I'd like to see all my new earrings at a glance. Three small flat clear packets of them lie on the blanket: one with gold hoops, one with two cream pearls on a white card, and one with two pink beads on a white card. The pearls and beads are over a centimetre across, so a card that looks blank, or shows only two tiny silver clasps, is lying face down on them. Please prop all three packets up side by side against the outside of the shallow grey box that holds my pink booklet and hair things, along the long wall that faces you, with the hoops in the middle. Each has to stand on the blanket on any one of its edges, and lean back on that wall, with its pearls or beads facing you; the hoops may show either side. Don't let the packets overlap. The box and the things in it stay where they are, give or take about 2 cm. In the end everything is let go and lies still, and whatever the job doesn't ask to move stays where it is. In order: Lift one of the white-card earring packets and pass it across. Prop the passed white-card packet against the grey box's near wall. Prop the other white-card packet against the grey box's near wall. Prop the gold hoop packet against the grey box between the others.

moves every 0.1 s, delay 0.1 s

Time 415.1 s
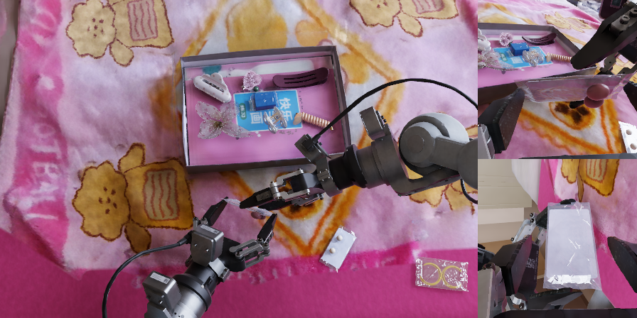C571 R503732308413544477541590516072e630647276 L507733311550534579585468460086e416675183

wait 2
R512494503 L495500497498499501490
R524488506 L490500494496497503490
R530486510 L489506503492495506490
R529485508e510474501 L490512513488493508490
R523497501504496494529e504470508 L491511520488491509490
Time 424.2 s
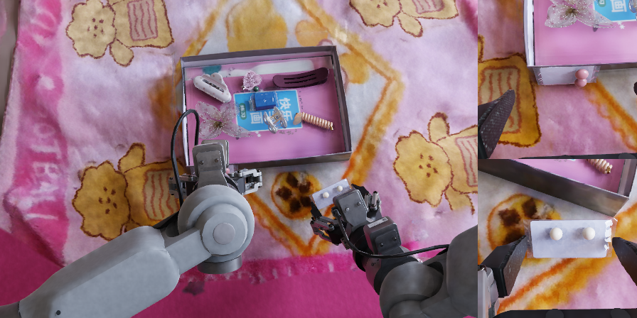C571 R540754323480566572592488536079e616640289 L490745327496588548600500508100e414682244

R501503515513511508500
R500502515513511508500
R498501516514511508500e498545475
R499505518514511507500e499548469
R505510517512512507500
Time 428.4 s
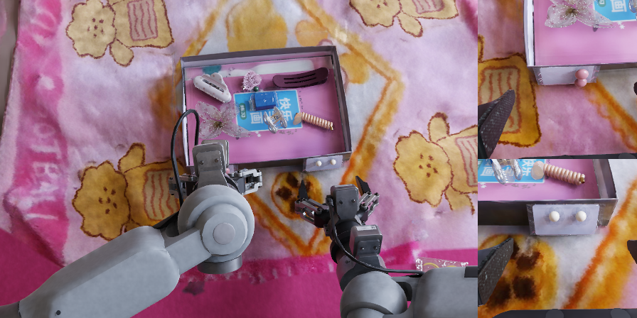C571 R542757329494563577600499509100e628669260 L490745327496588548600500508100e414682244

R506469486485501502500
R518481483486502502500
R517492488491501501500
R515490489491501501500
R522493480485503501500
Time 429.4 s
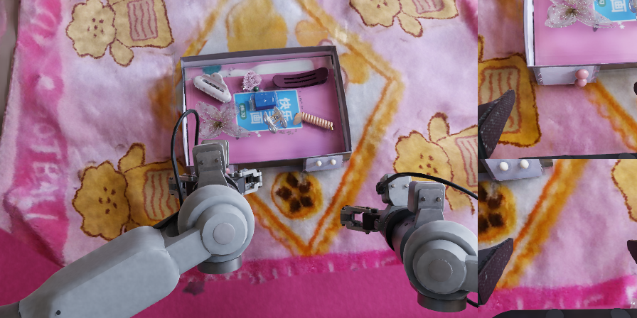C571 R560747312497592540600503501100e646649252 L490745327496588548600500508100e414682244

R522498480485502501500
R520496492492502500500
R518498492492503500500
R523503480485503501500
R520500492491502500500
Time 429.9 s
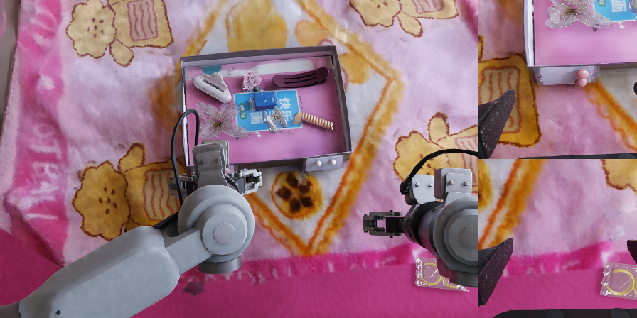C571 R569747302497598519600504497100e649643248 L490745327496588548600500508100e414682244

R521502494492503500500
R523506481486503501500
R522504490491503499500
R519504493492503499500
R518506486489502501500
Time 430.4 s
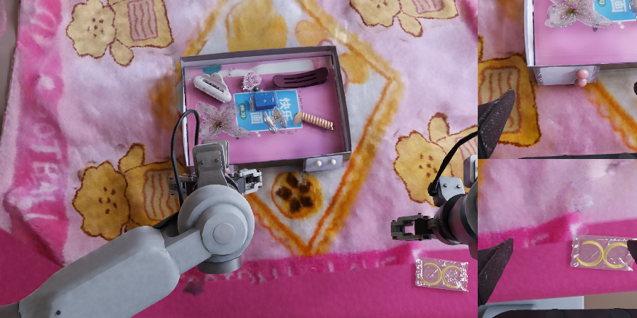C571 R578749296497600501600503493100e652639245 L490745327496588548600500508100e414682244

R522506490490503500500
R513503496495502500500
R510503497496501500500
R510503493494501500500
R512503494495502499500
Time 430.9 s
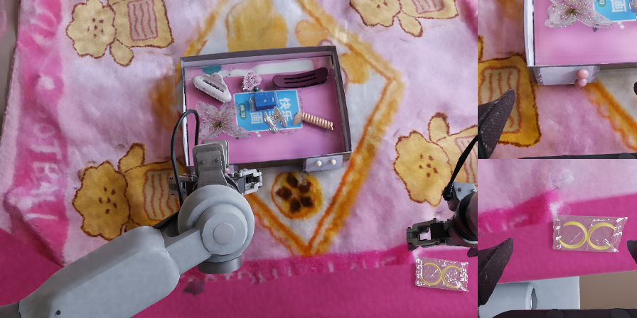C571 R586751291497599488599501489100e652638245 L490745327496588548600500508100e414682244

R509503495496501500500
R507503495496501500500
R508503496496501500500
R507502496496501500500
R506502496497501500500e500493505
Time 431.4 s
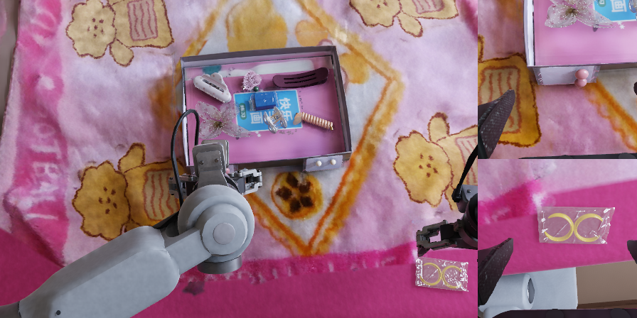C571 R589752289497598481599501488100e653637245 L490745327496588548600500508100e414682244

R504502497e500492506
R503501498
R502501499
hold
hold
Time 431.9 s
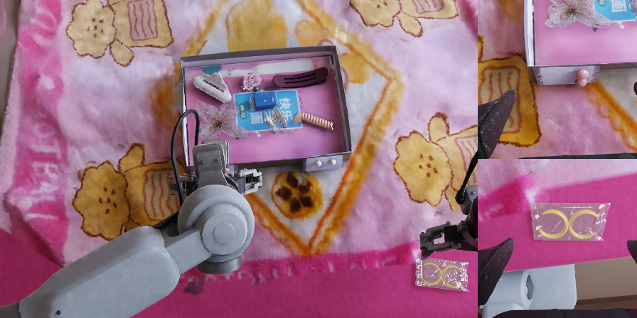C571 R590752288497598480599501488100e652636246 L490745327496588548600500508100e414682244

R501512498499501500500
R502521495
R502524491
R501516493
R500513495
R500513496
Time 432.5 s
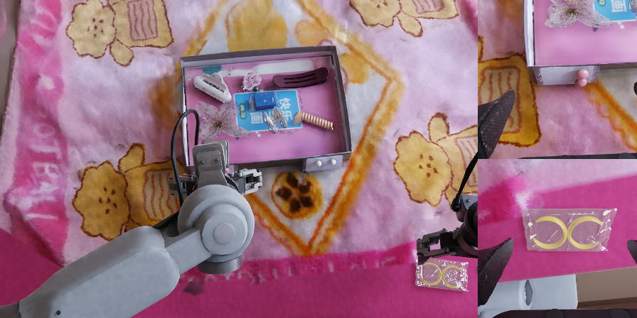C571 R591760287497598480599501487100e651638248 L490745327496588548600500508100e414682244

R500512494e498499507
R500510495e498497508
R501506499
R501506499
R500507499
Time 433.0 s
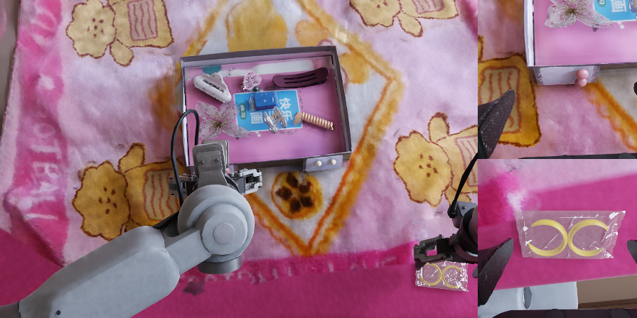C571 R591765286497598480599501487100e651638250 L490745327496588548600500508100e414682244

R500508497
R500507496
R500505497499501500481e499497505
R499503498500501500481e499497505
R500500500500500500486
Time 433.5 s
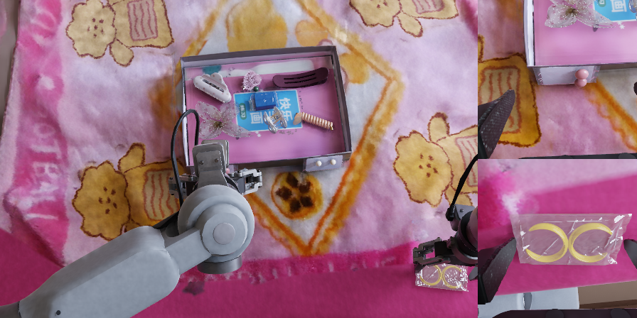C571 R591767285497598480599501486087e650638251 L490745327496588548600500508100e414682244

R500499499500500500495
R500499498500500500495
R500500499500500500495
R500500500500500500505
hold
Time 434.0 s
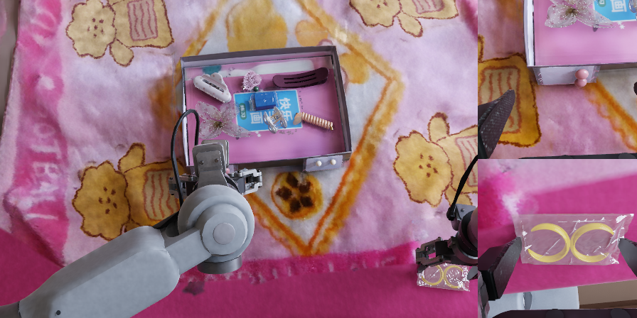C571 R591767285497598480599501486087e651637250 L490745327496588548600500508100e414682244

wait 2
R498485501 L498499500
R496471502502499500500 L495499499
R494475505 L496499499
R482486511507499500500 L497499499
R473491517512498500500 L497499499e493492504
R469491514511497501500 L496499499e492491505
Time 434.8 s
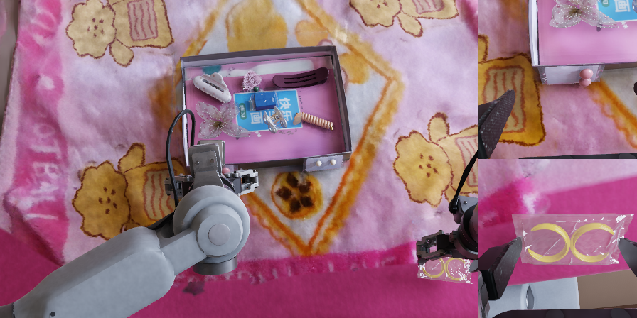C571 R586758290498600490599501488087e651635249 L488744327496588548600500509100e412680244

R470496512510497501500 L496498500
R469499516512497500500 L497499499
R470499512511498500500 L497499499
R470499511511497500500 L496499499
R469500513512497500500 L496499498
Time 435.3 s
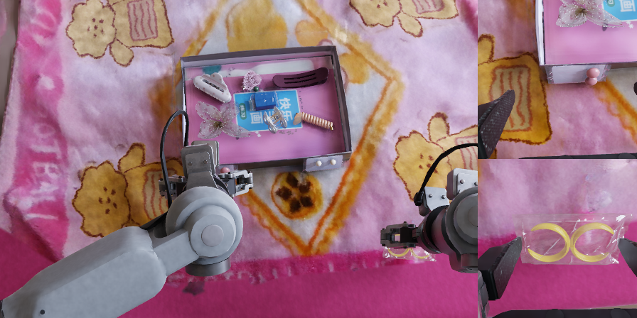C571 R570756300498599515600503492087e647641255 L485744326496588548600500508100e409677245

R471501510510497500500 L496499499
R471501510510497500500 L497499499e494493503
R469501513512498500500 L496499499e493492503
R471501510510498500500e486523508 L496498499
R472502509510497500500e485524507 L497499499
